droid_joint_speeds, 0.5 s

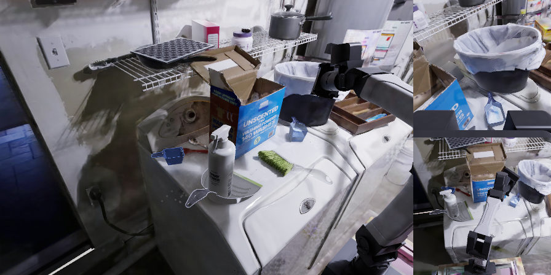R joints -25 85 88 -26 18 17, 383 -224 278, 66 -65 -37, -73 -66 -16, 17. Camera 17 535 610, 65 -50 -57, -61 -79 1

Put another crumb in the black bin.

[0.25, 0.32, 0.43, -0.79, 0.24, 0.89, 0.77]
